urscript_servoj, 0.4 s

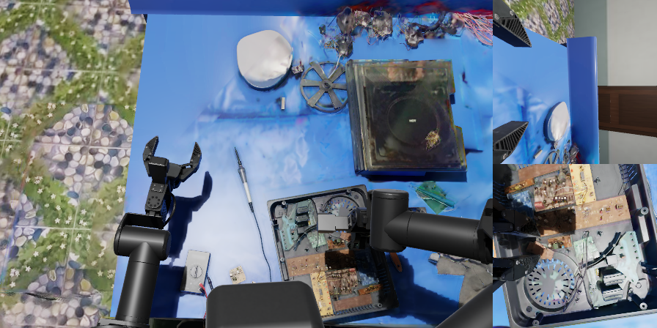R joints -88 -56 127 -117 -34 50 25, 340 -271 74, 0 1 -100, 100 -1 0, 32. L joints -2 12 -6 -90 9 11 -3, 595 226 170, 96 -13 -24, -14 -99 -2, 108. Camera 72 9 1351, 35 2 -94, 2 -100 -1
servoj([-1.5393, -0.9850, 2.2081, -2.0377, -0.5961, 0.8763, 0.4405]) # right
rq_move(180) # right
servoj([-0.0376, 0.2086, -0.1081, -1.5766, 0.1593, 0.1956, -0.0439]) # left
rq_move(0) # left

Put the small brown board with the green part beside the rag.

servoj([-1.5246, -0.9645, 2.1871, -2.0556, -0.6255, 0.9115, 0.4112]) # right
rq_move(182) # right
